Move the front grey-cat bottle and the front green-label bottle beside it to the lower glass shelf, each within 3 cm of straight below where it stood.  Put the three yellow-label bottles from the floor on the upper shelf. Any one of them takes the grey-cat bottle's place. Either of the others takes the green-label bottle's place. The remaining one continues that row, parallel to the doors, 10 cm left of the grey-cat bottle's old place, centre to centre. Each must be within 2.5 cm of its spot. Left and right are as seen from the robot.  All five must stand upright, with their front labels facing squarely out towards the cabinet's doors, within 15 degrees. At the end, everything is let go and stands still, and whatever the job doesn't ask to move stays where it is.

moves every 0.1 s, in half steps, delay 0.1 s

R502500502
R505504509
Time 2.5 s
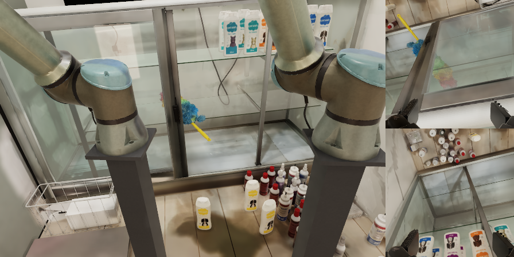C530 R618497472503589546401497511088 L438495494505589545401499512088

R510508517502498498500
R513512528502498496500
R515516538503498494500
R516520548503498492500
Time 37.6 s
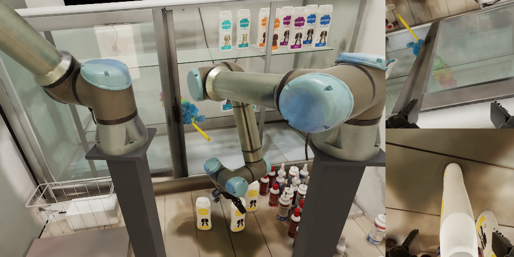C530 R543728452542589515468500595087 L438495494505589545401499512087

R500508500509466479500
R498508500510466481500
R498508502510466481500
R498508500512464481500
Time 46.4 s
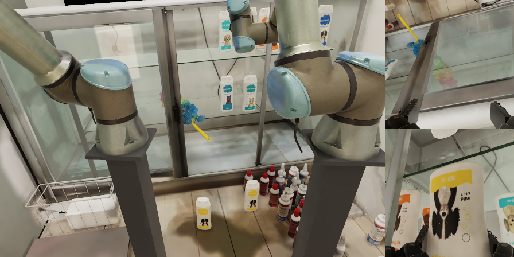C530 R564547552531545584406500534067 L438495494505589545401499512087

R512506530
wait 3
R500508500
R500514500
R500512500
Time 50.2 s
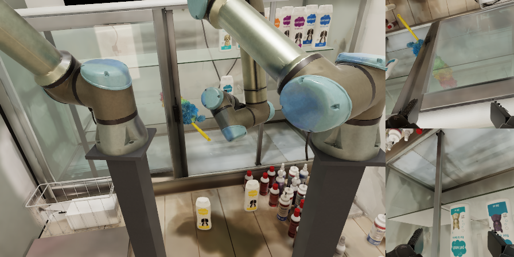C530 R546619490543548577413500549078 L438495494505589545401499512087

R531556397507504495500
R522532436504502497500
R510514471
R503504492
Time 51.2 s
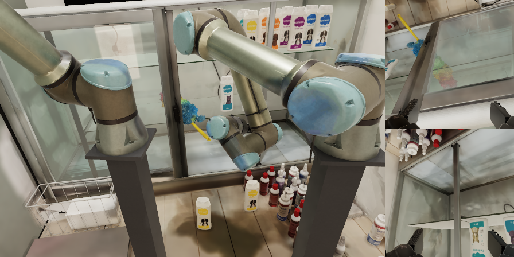C530 R550630473546543577414500551078 L438495494505589545401499512087

R480604528498496500500
R478634531498494500500
R480660532498494502500
R485680526498494502500
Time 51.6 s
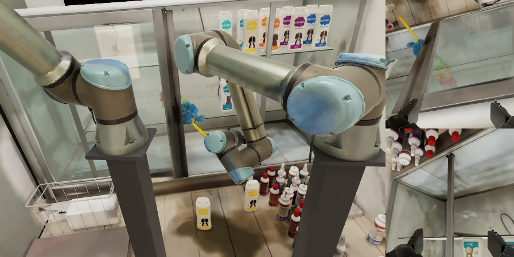C530 R547649478544544578413500549078 L438495494505589545401499512087

R492694517498494502500
R499700504498492500500
R511700491500492500500
R521694478500492500500
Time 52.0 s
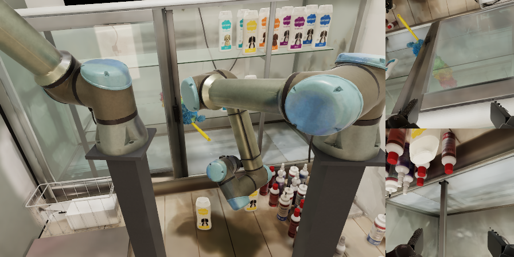C530 R545684480541545580411500545078 L438495494505589545401499512087

R528682467500494500500
R532666458498492500500
R536644452498494500500
R537622450500494500500
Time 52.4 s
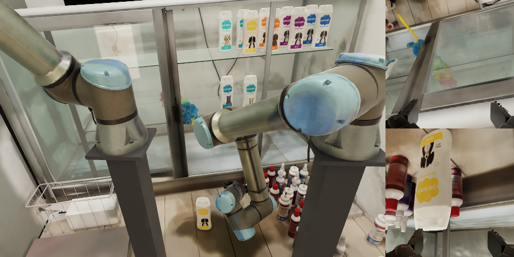C530 R550717474537545581409500541078 L438495494505589545401499512087

R532596454
R525570463500496500500
R517540476
R507518491
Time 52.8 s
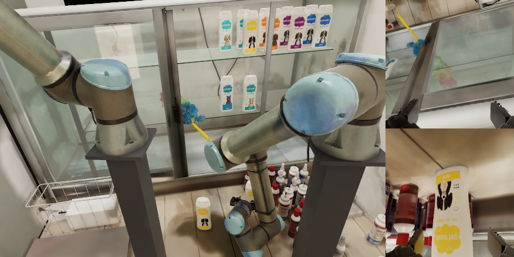C530 R556734467535545582408500539078 L438495494505589545401499512087

R502504498
hold
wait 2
R505506509500500500510
R508512519500500500510
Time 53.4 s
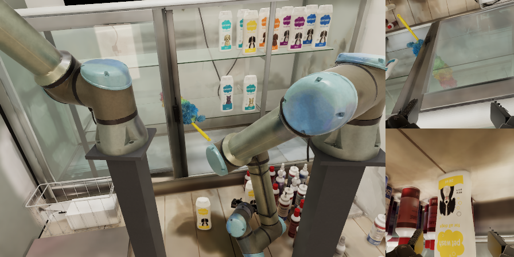C530 R556735466534545582408500539079 L438495494505589545401499512087

R511514528500500500509
R511514528
R511514526
R509514527
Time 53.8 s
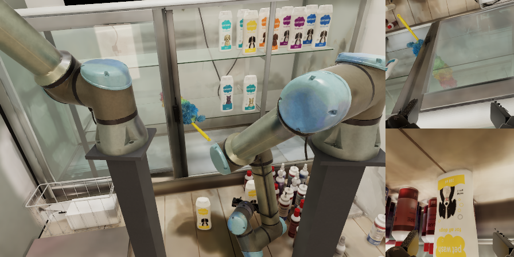C530 R558737470534546582408500539088 L438495494505589545401499512087

R509514527
R511514528
R511516526
R511514526
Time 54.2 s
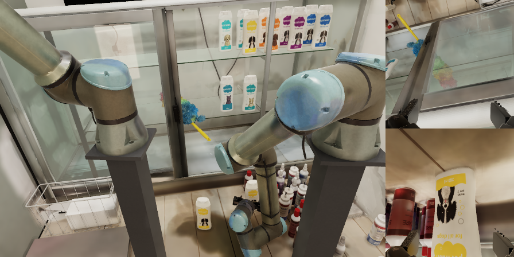C530 R560740475534545582408500539088 L438495494505589545401499512087

R511516528
R511516528
R511516528
R511514528
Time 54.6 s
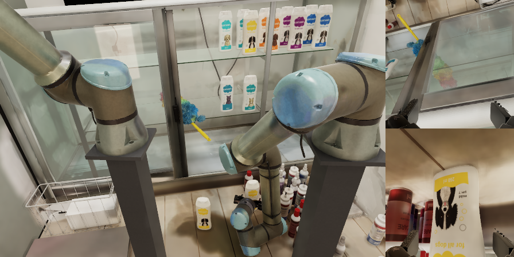C530 R562743480534545582408500539088 L438495494505589545401499512087

R511514526
R507512521
R506512517
R503506510500498500470
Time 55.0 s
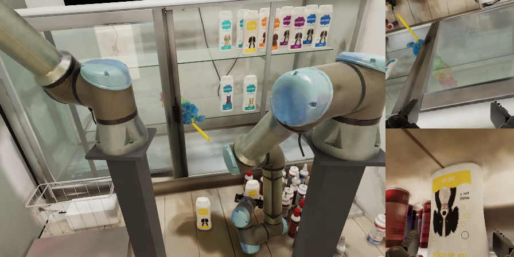C530 R564745484534545582408500539088 L438495494505589545401499512087

R501502504500498500470
R500498500500498500471
R500500500500500500487
R500500502500500500492
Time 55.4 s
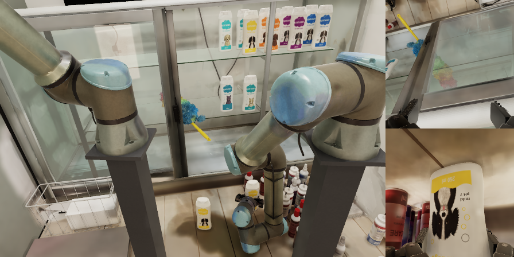C530 R564745485534546582407500538067 L438495494505589545401499512087

R500498502500500500492
R500494500500500500492
R500490502
R499478504
R499468504
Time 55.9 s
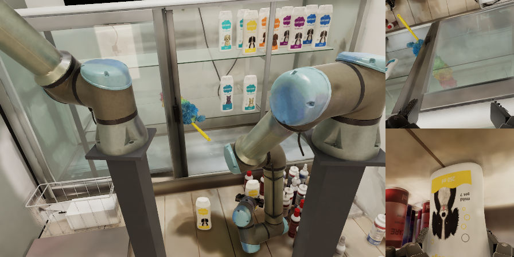C530 R564745485534546582407501538066 L438495494505589545401499512087

R500456502
R500452502
R499452504
R499456504
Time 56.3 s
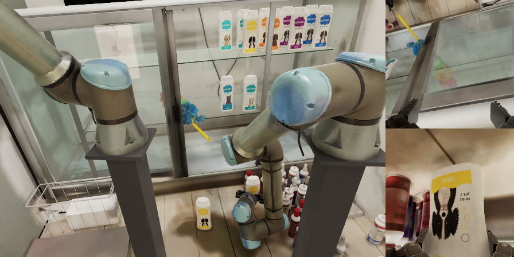C530 R564738485534546582407501538066 L438495494505589545401499512087

R499472504
R500488502
hold
hold
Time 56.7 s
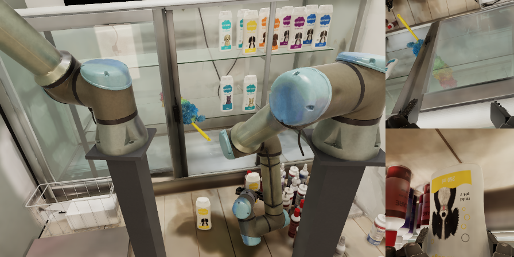C530 R564733485534546582407500538066 L438495494505589545401499512087

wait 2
R498474504
R495450509500502500490
R490412517500504500490
R487392523502506500490
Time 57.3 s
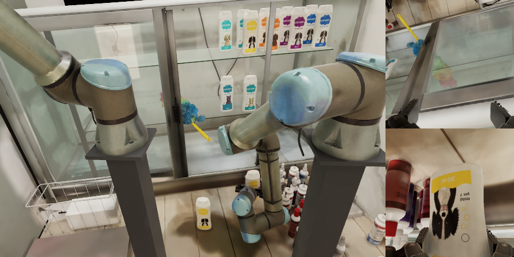C530 R564728486534546582408501538066 L438495494505589545401499512087

R485376524502506500490
R485374526502506500490
R485374526
R485374526500504500490
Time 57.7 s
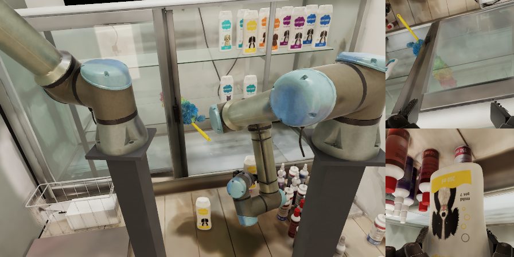C530 R561706490537545581409500542066 L438495494505589545401499512087

R484374528
R482374530500500502490
R480376532500494502490
R478378533500492500490
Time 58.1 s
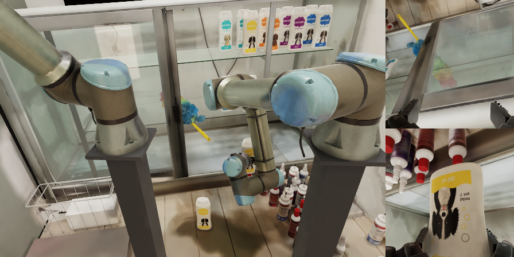C530 R558684495538546580409500542066 L438495494505589545401499512087

R479378536500490500490
R479378538502488500490
R479376538502486500490
R477378537500486500490
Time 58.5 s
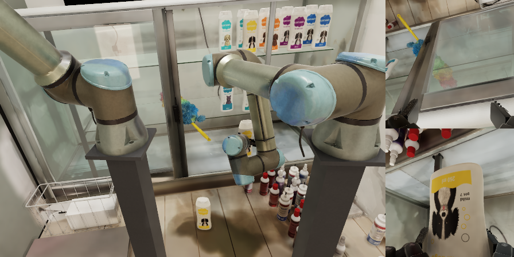C530 R555662501532546583407500536066 L438495494505589545401499512087

R477378537500488500490
R477378537500488500490
R479378538500488500490
R479378538500488500490
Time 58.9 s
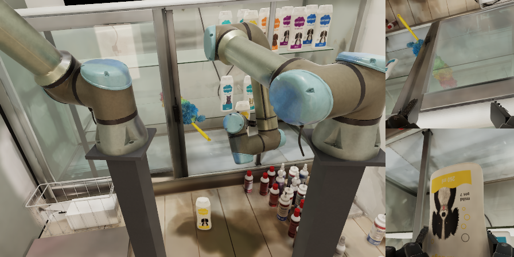C530 R551640508526545585404500529066 L438495494505589545401499512087

R479378538500488500490
R477378537500486500490
R479378536500486500490
R477378535500488500490
